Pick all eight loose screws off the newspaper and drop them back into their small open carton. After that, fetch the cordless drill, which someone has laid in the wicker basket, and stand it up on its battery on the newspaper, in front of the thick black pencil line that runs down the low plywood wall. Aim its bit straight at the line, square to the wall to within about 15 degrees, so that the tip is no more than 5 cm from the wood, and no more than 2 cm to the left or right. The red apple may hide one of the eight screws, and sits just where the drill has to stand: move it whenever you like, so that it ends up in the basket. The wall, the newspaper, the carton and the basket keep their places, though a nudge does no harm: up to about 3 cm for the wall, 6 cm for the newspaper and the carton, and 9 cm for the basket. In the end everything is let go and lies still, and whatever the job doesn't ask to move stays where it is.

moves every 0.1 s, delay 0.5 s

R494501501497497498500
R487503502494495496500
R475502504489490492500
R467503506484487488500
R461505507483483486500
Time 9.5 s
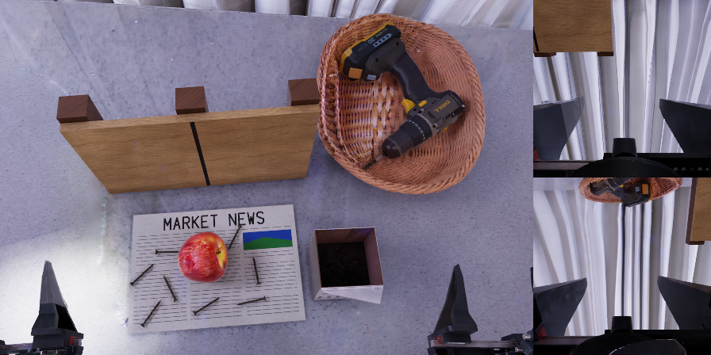C566 R565624278500507600400496500084 L433618276491501600400498491084

R459507507482482485500
R457508508483480484500
R456508508484479484500
R454511507484478484500
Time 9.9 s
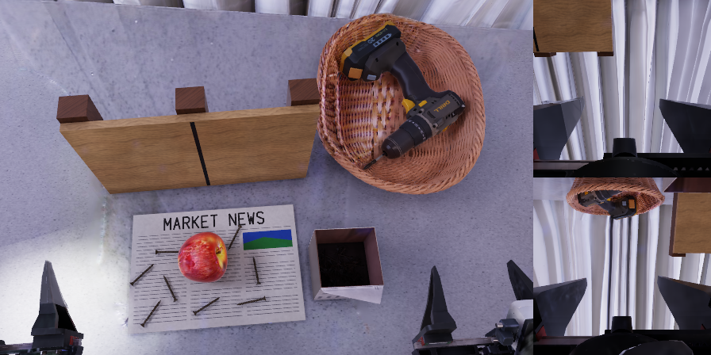C566 R557626279490519598401502490084 L433618276491501600400498491084

R452512507484477485500
R452514507485476486500
R452515507485476486500
R451517506486475486500
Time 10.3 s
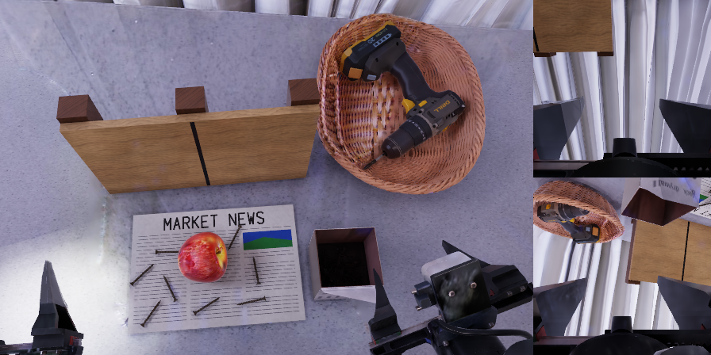C566 R541629282473545585409516463084 L433618276491501600400498491084

R451519506486474486500
R452522505486474487500
R452524504486474487500
R454526503486474487500
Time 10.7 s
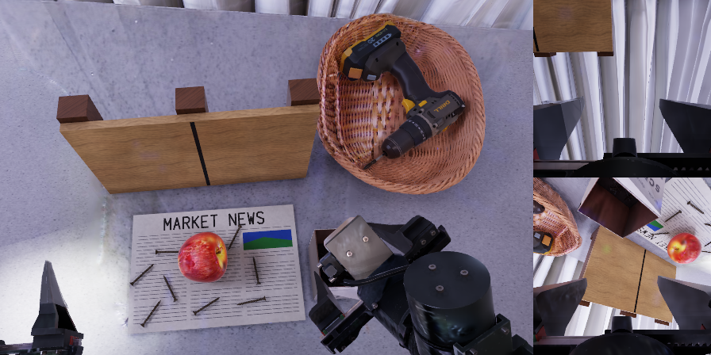C566 R522634285462568563428521434084 L433618276491501600400498491084

R456528502485474488500
R464529500486477489500
R470529498487479490500
R481523496490484493500
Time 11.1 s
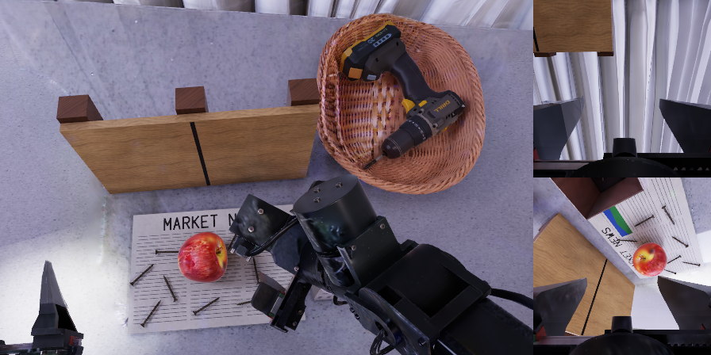C566 R503641289460584536458518411084 L433618276491501600400498491084

R489519495492489495500
R496511495495494497500
R499506495496497499500
R500503496497499500500
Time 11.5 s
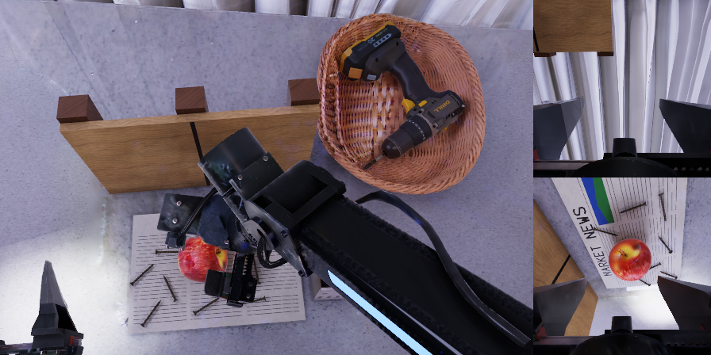C566 R486651292466593511488507401084 L433618276491501600400498491084

R500503497
R500503497
R500503497
R500502498
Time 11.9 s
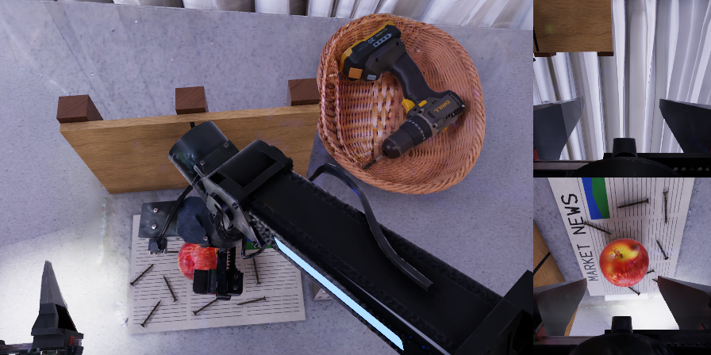C566 R482656292471596501501502400084 L433618276491501600400498491084

hold
hold
hold
hold
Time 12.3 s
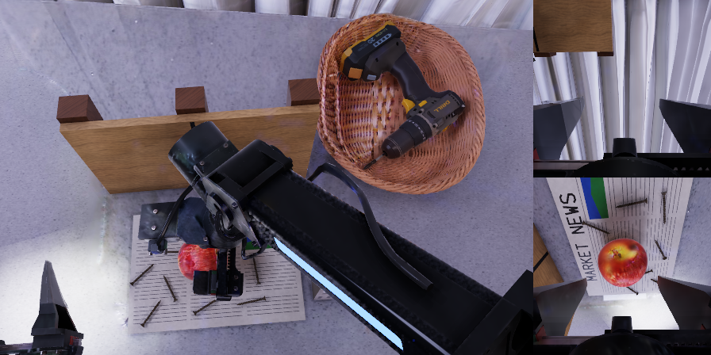C566 R482656291471596500501501400084 L433618276491501600400498491084

R498507500
R496514501
R492526501
R489536500
R490533500
R492525500
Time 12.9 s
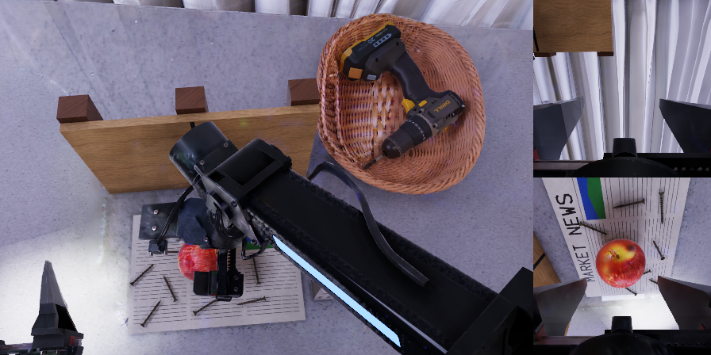C566 R482657291471596499501499400084 L433618276491501600400498491084

R495514501
R497510501
R499505500500500499466
R500503499500500499466
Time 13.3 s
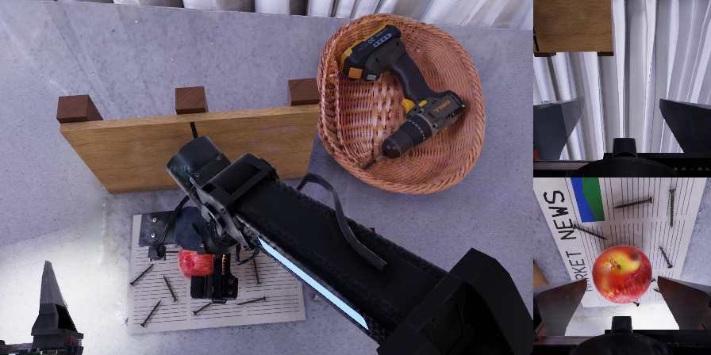C566 R480667291471596498502499400084 L433618276491501600400498491084

R500501499500500499475
R500501499500500500476
R500501499500500500476
hold
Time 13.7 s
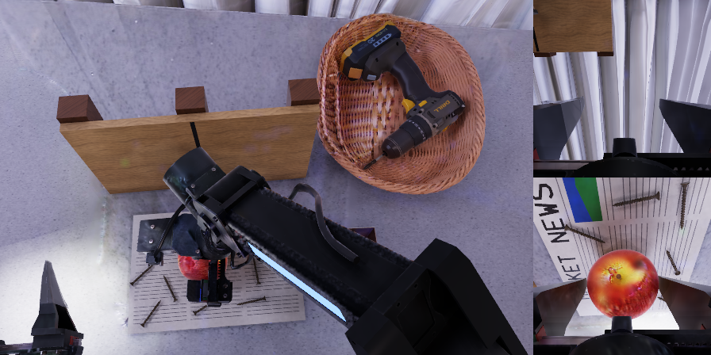C566 R478672291471596498502499400079 L433618276491501600400498491084

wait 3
R503489501
R506477501
R525460506502499501490
R540448514504498504490
R558452522506495508490
R565462525508492510490
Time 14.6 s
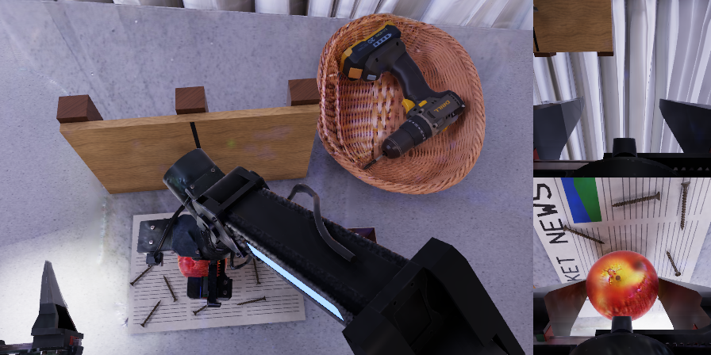C566 R478672291471596498502499400074 L433618276491501600400498491084

R566472530509490511490
R562476534511490513490
R559484540510491512490
R557488546510491511490
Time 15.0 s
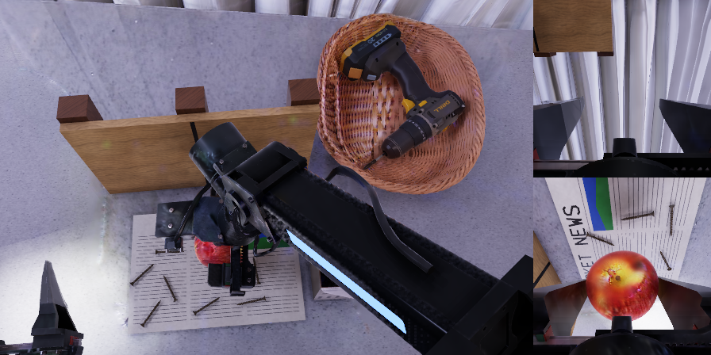C566 R488658295468595501503502400074 L433618276491501600400498491084

R549495552508494507490
R543502553506497505490
R531510552503500501490
R524514550500503498490
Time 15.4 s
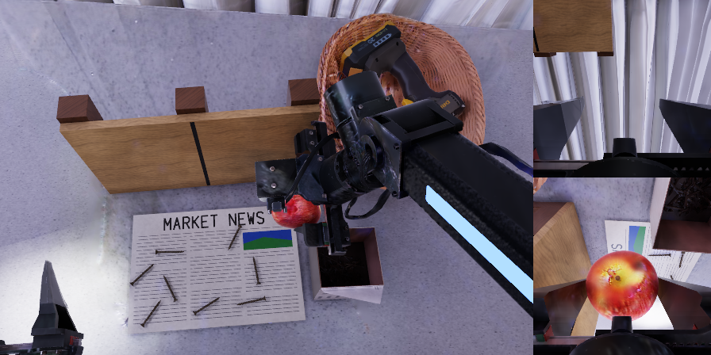C566 R518648310453588509509515402074 L433618276491501600400498491084

R516520545498506495490
R511524539497507493490
R507529532496509492490
R504533526495509491490
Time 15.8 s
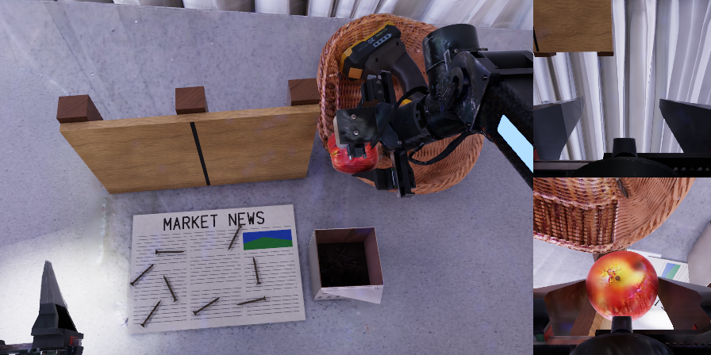C566 R534649330448584515511524403074 L433618276491501600400498491084

R501530516495507492490
R501526508496506494490
R501516503497504497490
R503509502499503498490
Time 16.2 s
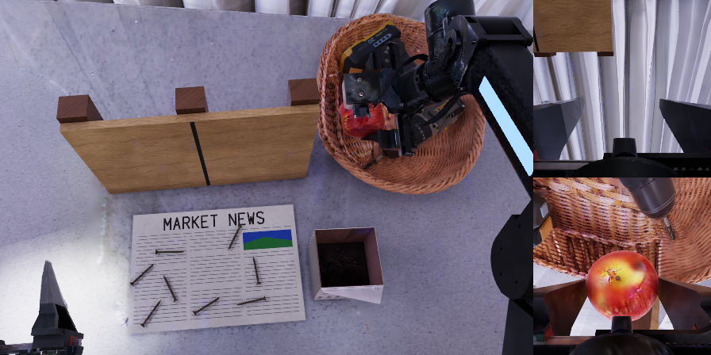C566 R540658349455587518505523403074 L433618276491501600400498491084

R502503501
hold
hold
hold
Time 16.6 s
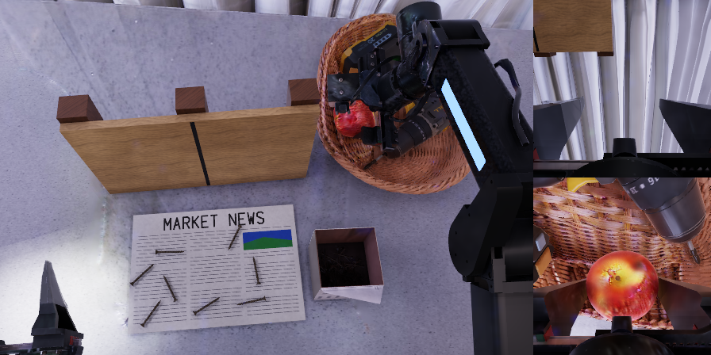C566 R540669354465592517500518402074 L433618276491501600400498491084

hold
hold
hold
hold
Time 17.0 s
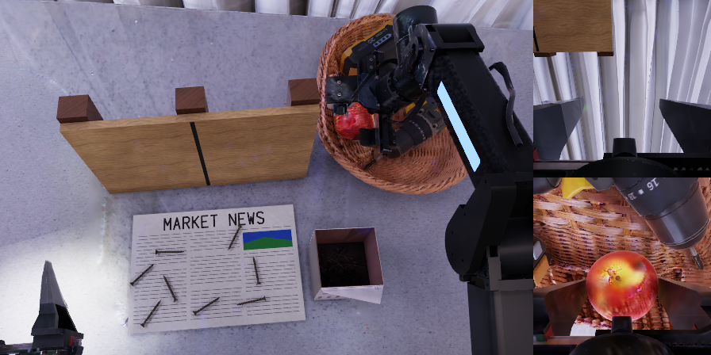C566 R540671355466593517499518402074 L433618276491501600400498491084

hold
R501501499500500500514
R501500499500500500510
R501499500500500500508
R501497501
R502492499
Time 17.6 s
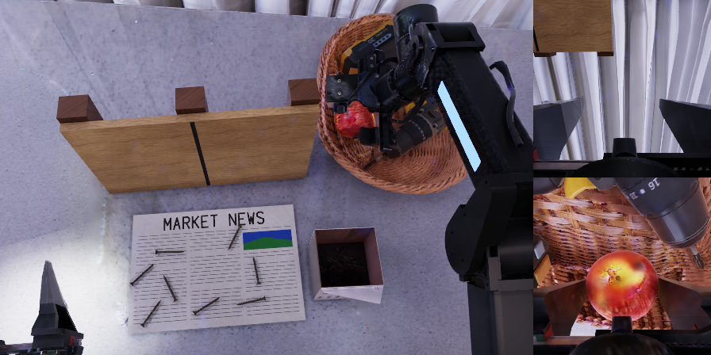C566 R540670355466593517499518402074 L433618276491501600400498491084

R504489497
R516477495501503501500
R527468493501505501500
R533471499504516502500
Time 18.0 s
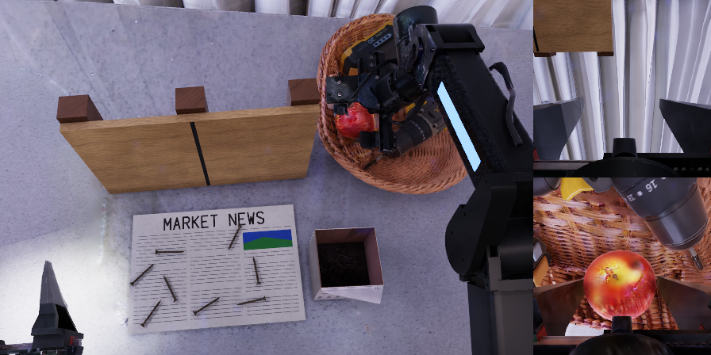C566 R540671355466593517498518402083 L433618276491501600400498491084

R532481501504526504500
R531487507506534506500
R534487512508539507500
R538483515510542509500
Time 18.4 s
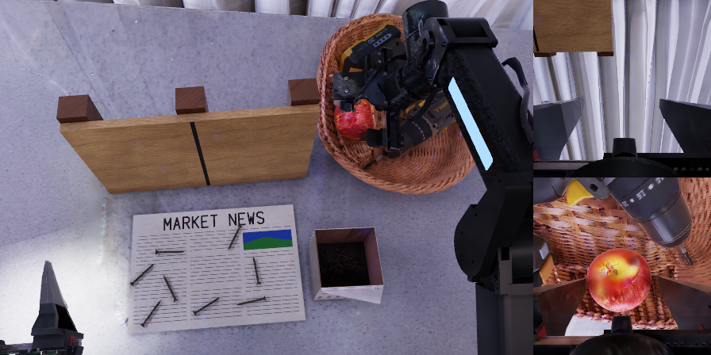C566 R544665353467593518496518402083 L433618276491501600400498491084

R541481516512543511500
R537481515512540512500
R534481515512536512500
R523485512509526509500
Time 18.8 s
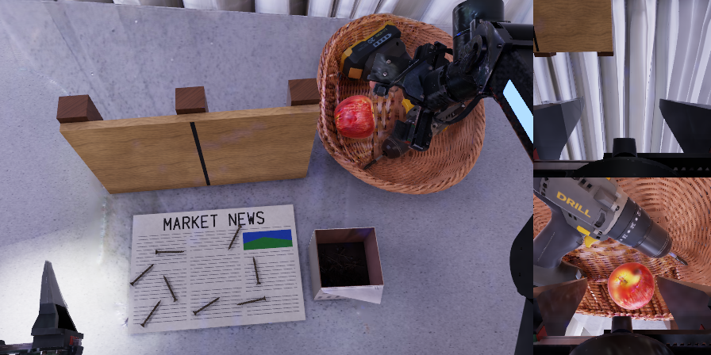C566 R557659353471590532463521409083 L433618276491501600400498491084

R515489509507518507500
R506493505505509503500
R503495503503504501500
R502495503
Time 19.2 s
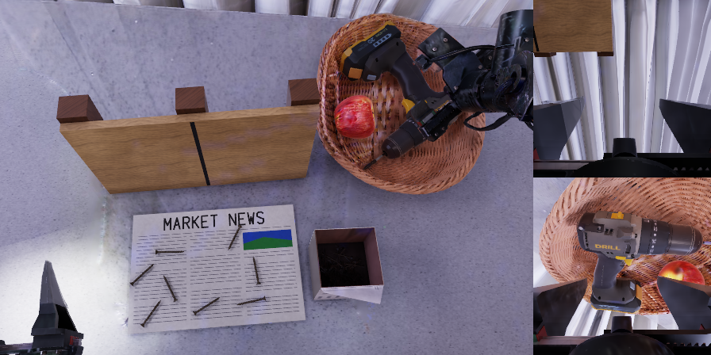C566 R572653357485581557418521448083 L433618276491501600400498491084

R502496503
R502496503
R502495503
R501496502
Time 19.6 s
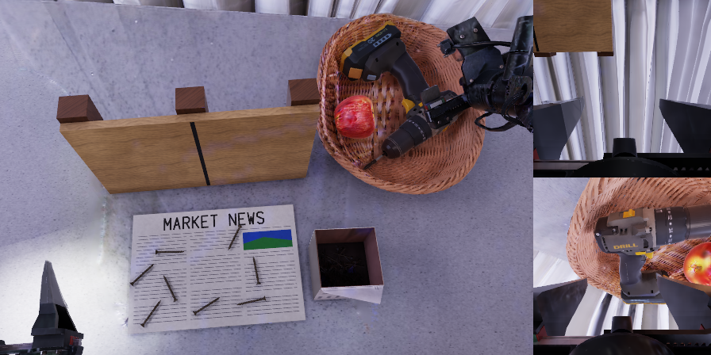C566 R576651358489578562410518461083 L433618276491501600400498491084

R501497502
hold
hold
hold
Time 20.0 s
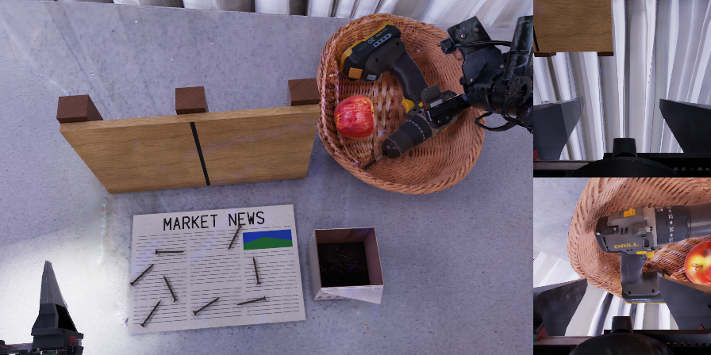C566 R576651359489577563409518462083 L433618276491501600400498491084

L506504502496502497491
L512507503492504494491
L522514506485506488486
L529513508481507484490
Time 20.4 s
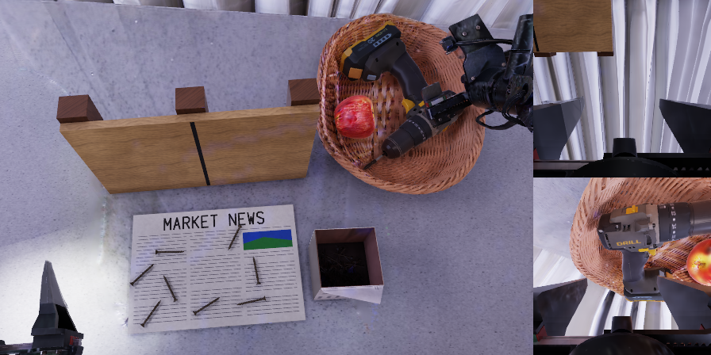C566 R576650359490577563409519463083 L433618276491501600400498491084

L533514510478506482486
L534515511476504482491
L535516511475502483486
L535517511475501483490
L536519511474500485486
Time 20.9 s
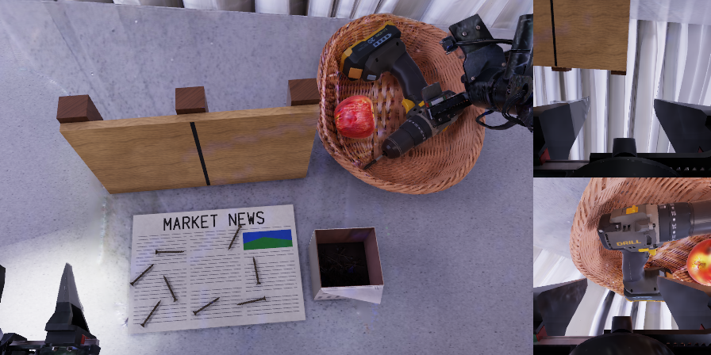C566 R576650359490577564409519463083 L440625277499517599400507498069

L538520511472500486491
L539521511471498488486
L540522510471496490490
L539524509471495493490
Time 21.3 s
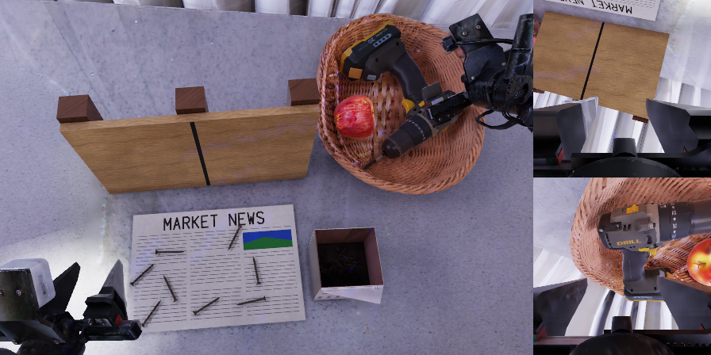C566 R576650359490576564409519463083 L453634280513548587404527499051

L539526509470494495494
L538528508470493498500
L537529507470492501500
L535531505470491505500
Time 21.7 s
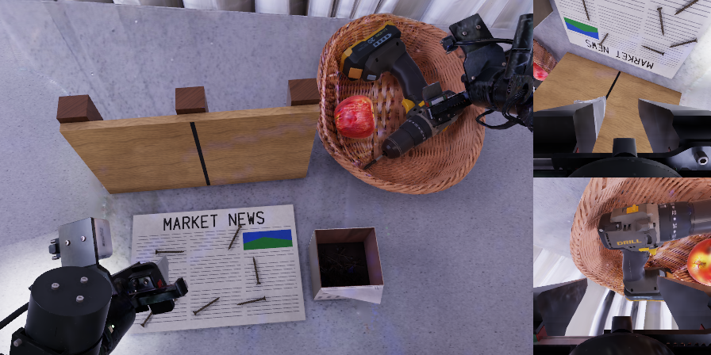C566 R576650359490576564409519463083 L467644283522574563409539485034

L533531504471490507500
L527531501474490509500
L522529499477491510500
L514524499484493508500
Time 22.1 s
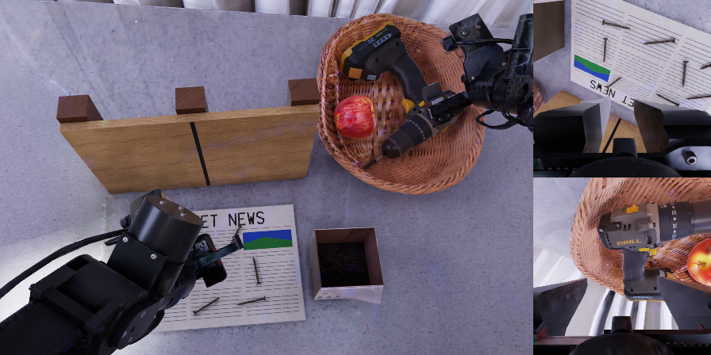C566 R576650359490576564409519463083 L482655286522592532413533464026

L507519498490496505500
L502511499495498503500
L501505501498499502500
L501503502
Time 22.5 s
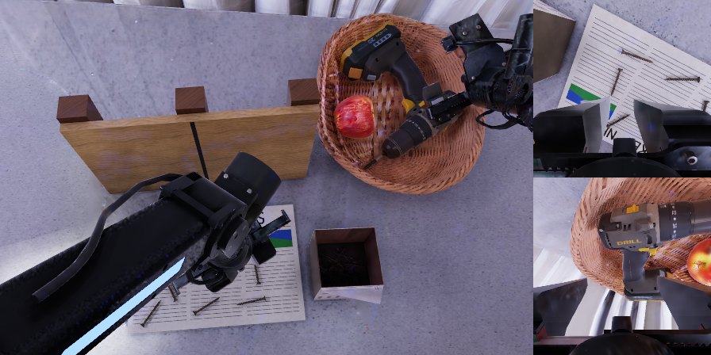C566 R576650359490576564409519463083 L496668288511599497416508446026

L500503502
L500503501
L500503501
L499502501
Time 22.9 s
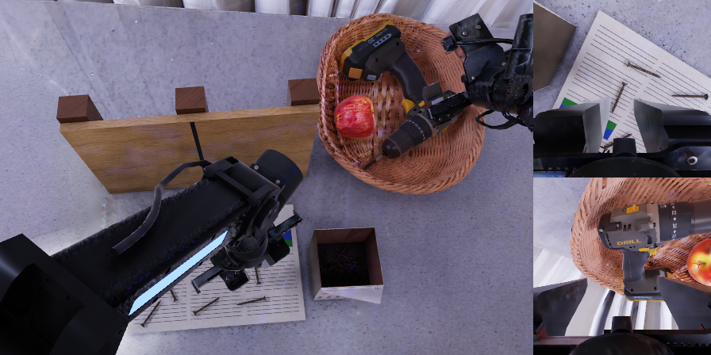C566 R576650359490576564409519463083 L498672287508599490418501443026

hold
hold
hold
hold
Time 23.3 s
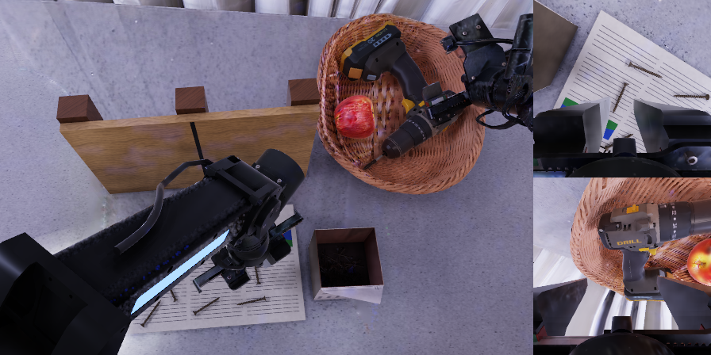C566 R576650359490576564409519463083 L498672287508599490418500442026

L500503501
L500506503
L500506503
L500506503
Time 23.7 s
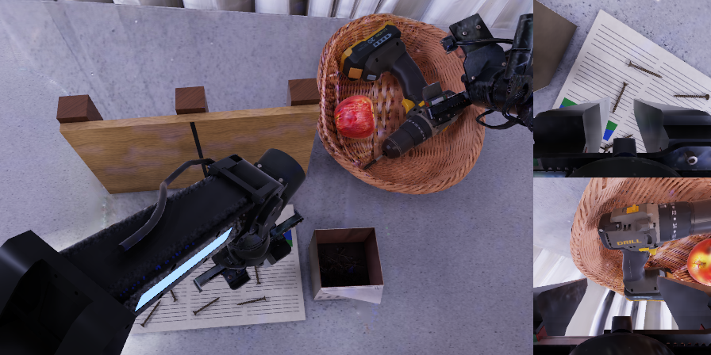C566 R576650359490576564409519463083 L498672287507599489418499442026

L501506504
L500505503
L500506502
L500506502
L500508501
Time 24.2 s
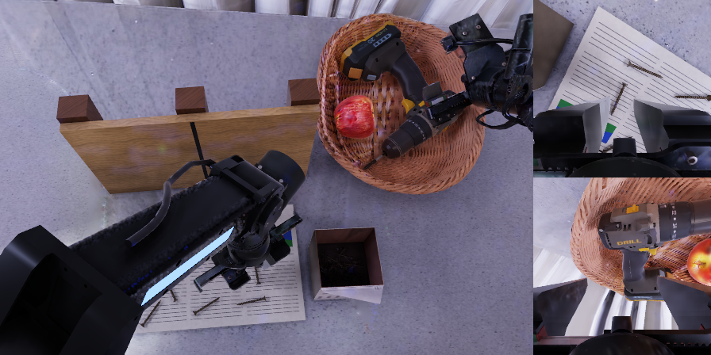C566 R576650359490576564409519463083 L497674288506599488418498442026

L499509500
L499507499
L499507499
L499508500
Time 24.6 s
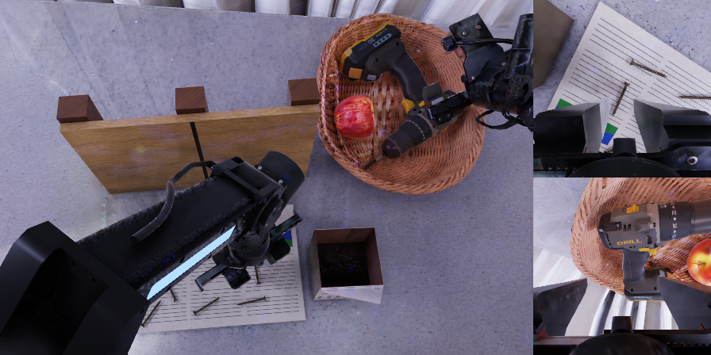C566 R576650359490576564409519463083 L498676288506599489419499442026

L499508500
L500500500
hold
hold
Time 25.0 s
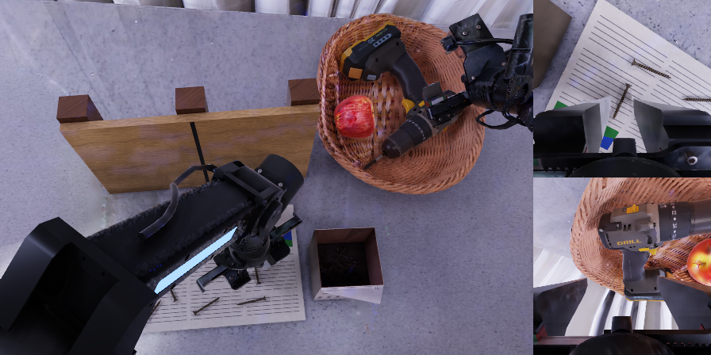C566 R576650359490576564409519463083 L498678289506599489419499442026

hold
L500501500500500500474
L500500500500500500474
L500500500500500500488
L499500499500500500495
L499500499500500500495
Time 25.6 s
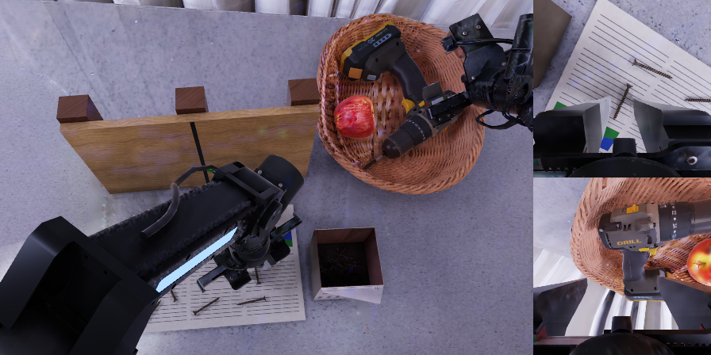C566 R576650359490576564409519463083 L498679289507599489419499442026

L500500500500500500495
L502489500500501500495
L504477500501502500495
L516454502504511499495
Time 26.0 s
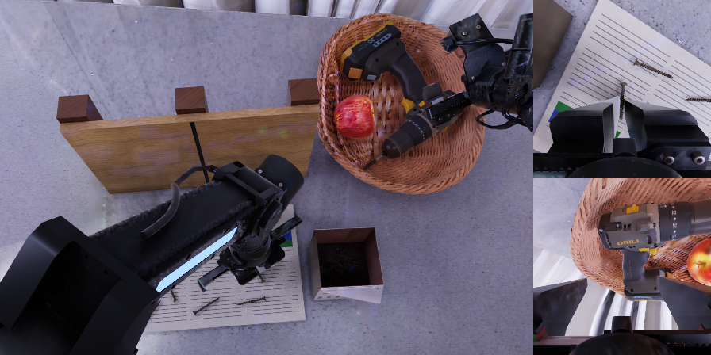C566 R576650359490576564409519463083 L498679289507599489419499442005

L528438503508520497495
L543439500510528497495
L552448497511533497495
L555474493511532498495
L556494492510530498495
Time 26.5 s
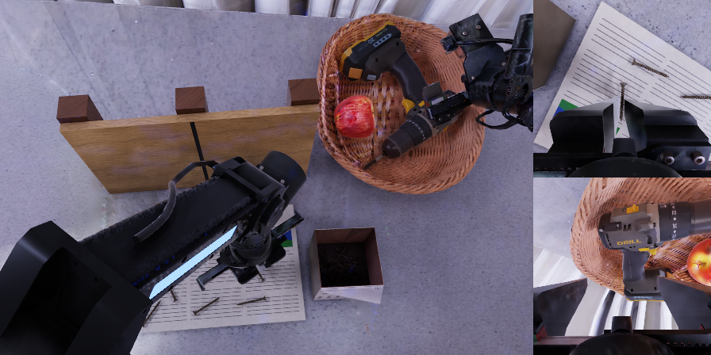C566 R576650359490576564409519463083 L500671289506599491416500445005

L538510495506518500495
L523515499503508499495
L509510504502502499521
L506503504502501498521
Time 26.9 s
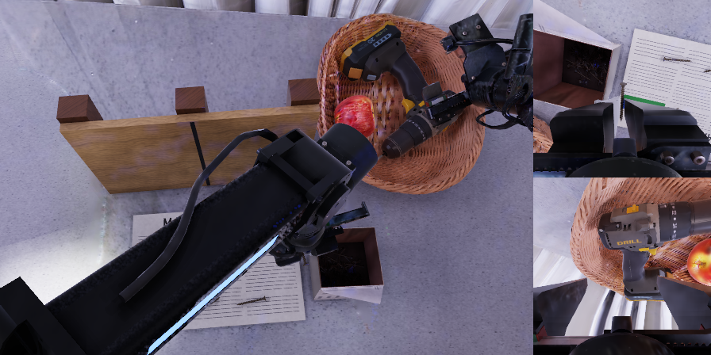C566 R576650359490576564409519463083 L517652290510600502403510476005

L504499502502501498515
L503498501
L503498501
L504497501
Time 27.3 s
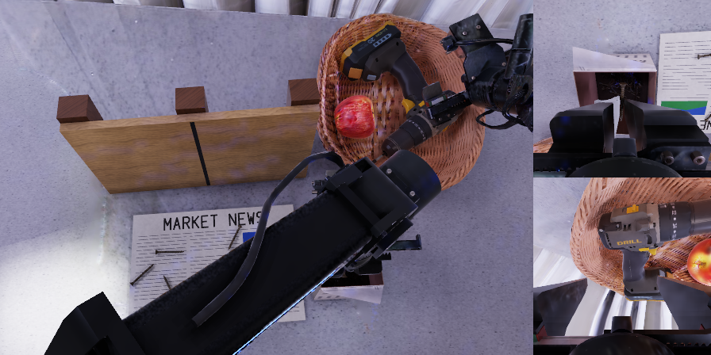C566 R576650359490576564409519463083 L529657288510599505401510497010

L504497501
L503498501
L502498501
L502498501
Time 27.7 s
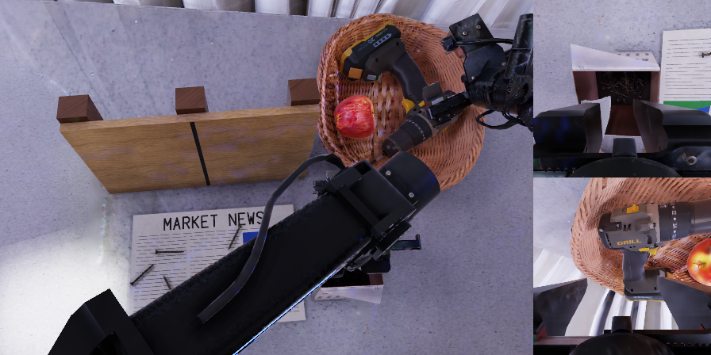C566 R576650359490576564409519463083 L529657288510599506401511497025

hold
hold
hold
hold
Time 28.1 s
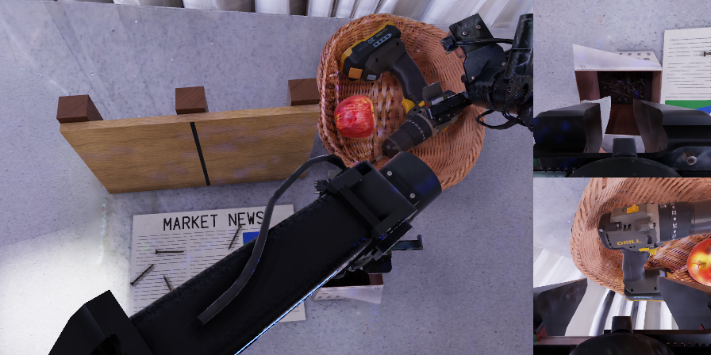C566 R576650359490576564409519463083 L530657288511599506401511498025

L496494499499498500500
L491487499499497500500
L483485499496484499500
L476488499494472499500
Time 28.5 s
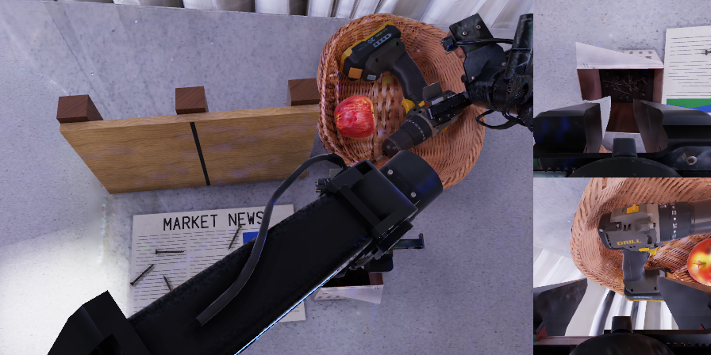C566 R576650359490576564409519463083 L530656288512599507401512498025

L471497496492463499500
L471502494491460499500
L474506493492459498500
L475508493492458498500
L475511492492458498500
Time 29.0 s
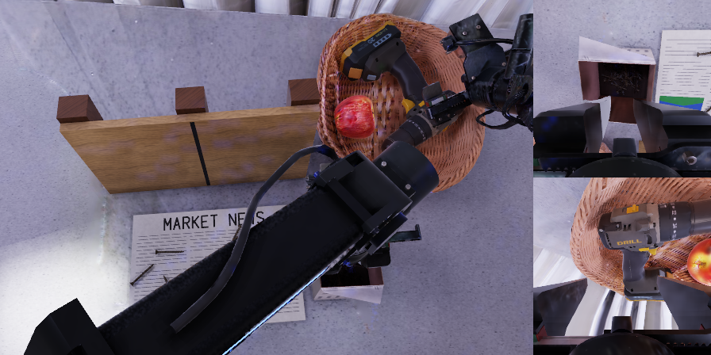C566 R576650359490576564409519463083 L527651288512599507402513487025

L475514492492458499500
L476518491492458499500
L476520490492458499500
L477524489492458500500
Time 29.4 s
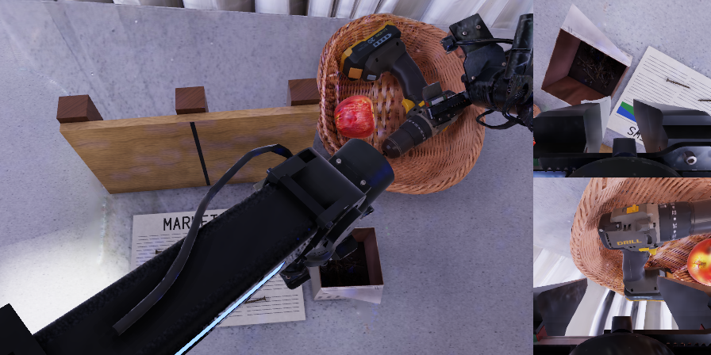C566 R576650359490576564409519463083 L516652286511599503419510442025

L477527489493458500500
L480528488493462500500
L483528489494466500500
L489524493496477500500
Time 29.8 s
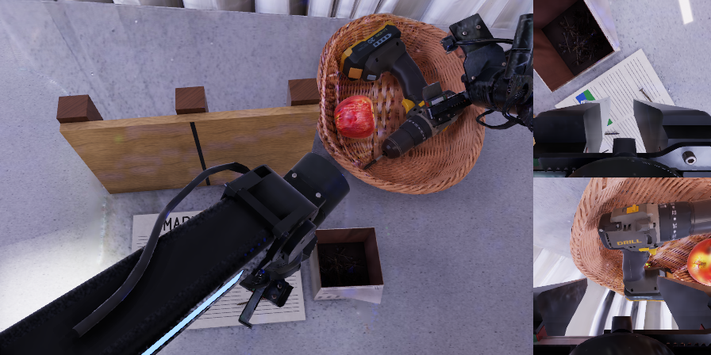C566 R576650359490576564409519463083 L507657282511599499459504409025

L493520495497486500500
L496511497498493500500
L497505496498497500500
L497502496
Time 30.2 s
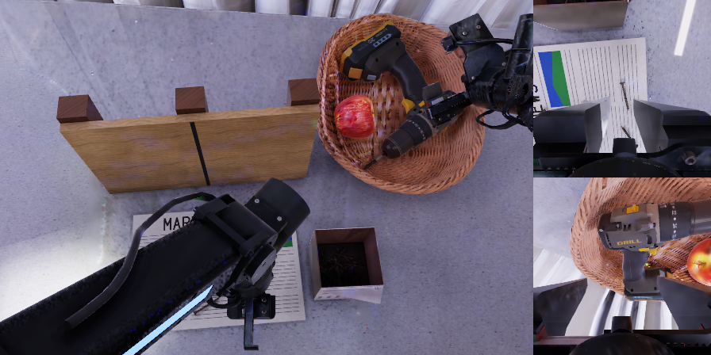C566 R576650359490576564409519463083 L498669278511599497511496401025

L497502496
L496502496
L496502496
L497502496
